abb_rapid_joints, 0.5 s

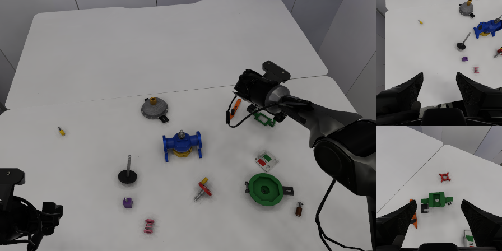R joints 21 132 -105 -45 62 94, 515 -250 101, 42 -51 -75, -80 -60 -3, 98. L joints 11 53 -33 -13 45 26, 221 318 173, 49 -6 -87, -11 -99 0, 72. Camera 14 44 688, 60 -6 -80, -10 -99 0
T_ROB_R: MoveAbsJ [20.5,132.0,-104.5,-44.8,62.2,94.4], vmax, fine, tool0;
T_ROB_R: g_MoveTo 98.2;
T_ROB_L: MoveAbsJ [10.7,52.6,-33.0,-13.5,45.1,25.6], vmax, fine, tool0;
T_ROB_L: g_MoveTo 72.1;

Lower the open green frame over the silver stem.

T_ROB_R: MoveAbsJ [21.2,133.3,-103.3,-50.0,61.1,95.3], vmax, fine, tool0;
T_ROB_R: g_MoveTo 99.6;
T_ROB_L: g_MoveTo 72.8;
